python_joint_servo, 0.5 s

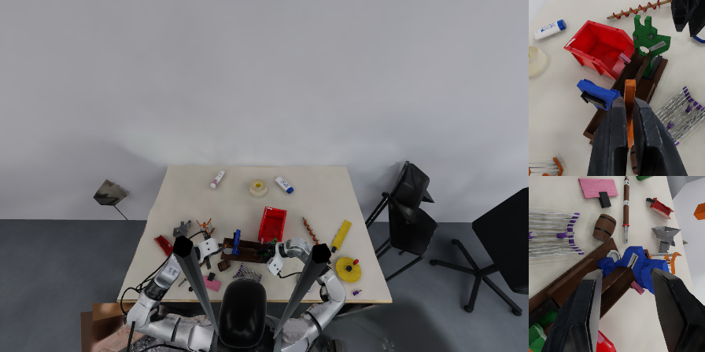R joints -80 -64 52 3 25 -35 63, 267 -18 207, -3 80 -59, 38 56 74, 32. L joints -39 97 4 -23 -70 40 -44, 276 122 259, 48 -70 -53, -88 -40 -26, 6. Camera -49 -47 1061, 65 3 -76, 6 -100 1
right.servo_j([-1.396, -1.121, 0.914, 0.059, 0.445, -0.603, 1.097])
right.gripper.move(0.032)
left.servo_j([-0.675, 1.698, 0.075, -0.395, -1.224, 0.701, -0.760])
left.gripper.move(0.006)

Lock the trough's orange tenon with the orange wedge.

right.servo_j([-1.504, -0.962, 0.937, 0.311, 0.421, -0.903, 1.475])
left.servo_j([-0.611, 1.834, 0.058, -0.564, -0.952, 0.674, -0.779])
left.gripper.move(0.000)
